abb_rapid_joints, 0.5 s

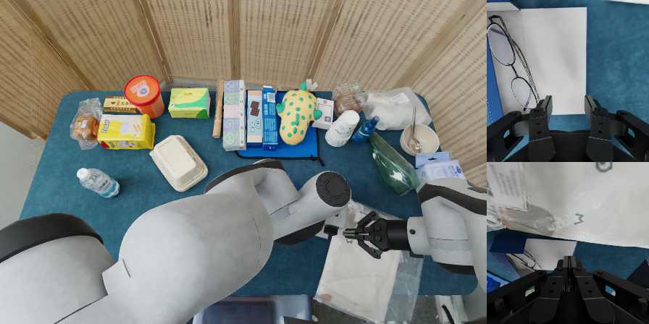R joints 20 16 -44 -145 58 116 -26, 368 -282 70, -1 69 -72, -100 -1 0, 1. L joints -27 23 -16 -127 14 148 -1, 394 -124 54, 0 3 -100, -99 14 0, 40. Camera 242 10 845, 36 5 -93, 15 -99 0
T_ROB_R: MoveAbsJ [19.6,16.1,-43.6,-145.1,57.8,115.6,-26.1], vmax, fine, tool0;
T_ROB_R: g_MoveTo 1.4;
T_ROB_L: MoveAbsJ [-26.9,23.3,-16.1,-127.1,14.3,147.6,-1.1], vmax, fine, tool0;
T_ROB_L: g_MoveTo 40.5;

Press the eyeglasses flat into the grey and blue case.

T_ROB_R: g_MoveTo 0.0;
T_ROB_L: MoveAbsJ [-26.8,27.6,-14.9,-125.0,14.2,151.1,-1.0], vmax, fine, tool0;
T_ROB_L: g_MoveTo 40.4;
